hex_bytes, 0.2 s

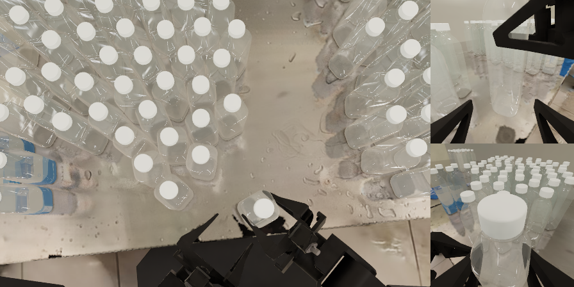R 68 680 12, -73 26 64, 66 0 75, 47. L 26 751 -31, 65 8 76, 76 0 -65, 73. Camera 872, 0 99 16, 100 0 0

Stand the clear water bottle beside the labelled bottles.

7FA8008018027F780EA578067FE84A80580580744D
